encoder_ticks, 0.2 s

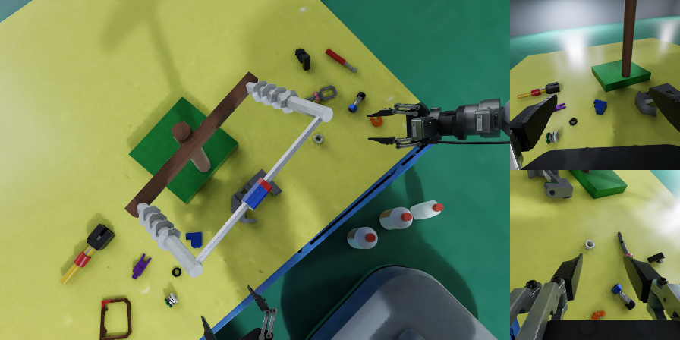R joints -80 34 37 105 14 -8 -41, 479 -281 126, 64 51 -58, 76 -52 38, 52. L joints 100 -63 -26 -128 -19 7 -9, 425 208 176, 96 -14 -24, -15 -99 -2, 100. Camera 463 91 957, 14 -13 -98, -67 -74 0
1139,2438,2467,3241,2206,1956,1584,52,3185,1326,1750,590,1836,2126,1949,100

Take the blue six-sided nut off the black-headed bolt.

1247,2390,2386,3174,2175,1989,1511,50,3185,1326,1750,590,1836,2126,1949,100
